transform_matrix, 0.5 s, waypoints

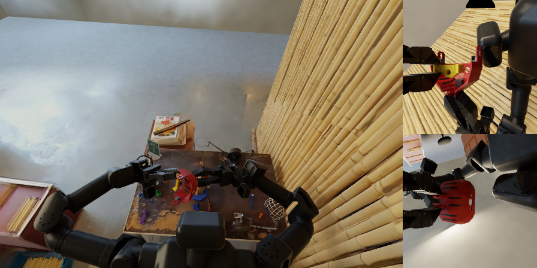R 286 32 540, -31 90 30, 43 -15 89, 29. L 273 102 586, -30 -78 55, 70 -58 -43, 16. Camera -99 -3 1261, 66 1 -75, 5 -100 2
right matrix: -0.850 0.426 -0.311 0.286 -0.406 -0.154 0.901 0.032 0.336 0.892 0.304 0.540; gripper: 0.029
left matrix: -0.652 0.696 -0.300 0.273 -0.257 -0.575 -0.776 0.102 -0.713 -0.429 0.554 0.586; gripper: 0.016

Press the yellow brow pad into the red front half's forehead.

right matrix: -0.849 0.427 -0.311 0.286 -0.407 -0.154 0.900 0.032 0.336 0.891 0.305 0.540; gripper: 0.000
left matrix: -0.654 0.690 -0.310 0.254 -0.252 -0.585 -0.771 0.075 -0.714 -0.426 0.556 0.592; gripper: 0.000
